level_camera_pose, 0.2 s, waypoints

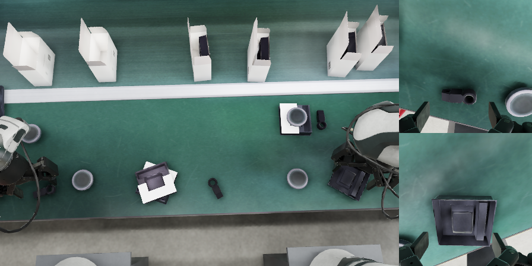R 384 813 130, -15 95 -27, 86 -1 -50, 89. L -404 810 104, 10 97 -23, 93 -1 36, 83. Camera 852, 0 96 29, 100 0 0
R596703282485595473586499450089 L399703276510597477593499536083

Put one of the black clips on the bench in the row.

R596703283485595473586499449089 L398702277509597477593500536083
